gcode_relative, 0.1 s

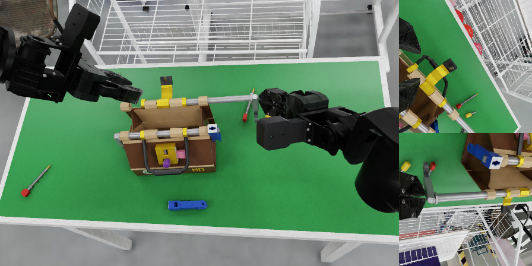R 561 -182 193, 58 56 -59, 72 0 70, 0. L 553 98 244, 35 -38 -86, -60 -80 11, 40. Camera 157 -198 915, 40 19 -90, 10 -98 -16

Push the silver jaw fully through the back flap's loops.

T2 G91 G1 X0.7 Y0.7 Z0.0 A-0.5 B0.5 C-4.1 S39.9
